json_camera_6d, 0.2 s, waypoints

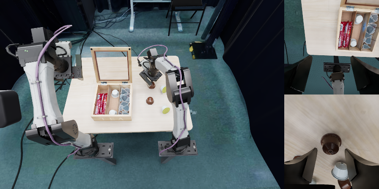R 65 -81 998, -23 30 93, 71 -60 37, 64. L -322 -76 677, -3 3 100, 100 -5 3, 87. Camera 866, 0 -50 -87
{"right": {"position": [0.065, -0.081, 0.998], "rotation": [-0.665, -0.742, 0.078, 0.711, -0.599, 0.369], "gripper": 0.064}, "left": {"position": [-0.322, -0.076, 0.677], "rotation": [-0.056, -0.998, 0.032, 0.998, -0.055, 0.035], "gripper": 0.087}}

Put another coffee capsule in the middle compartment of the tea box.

{"right": {"position": [0.063, -0.076, 1.009], "rotation": [-0.667, -0.743, 0.053, 0.705, -0.607, 0.367], "gripper": 0.064}, "left": {"position": [-0.322, -0.076, 0.677], "rotation": [-0.056, -0.998, 0.032, 0.998, -0.055, 0.035], "gripper": 0.087}}
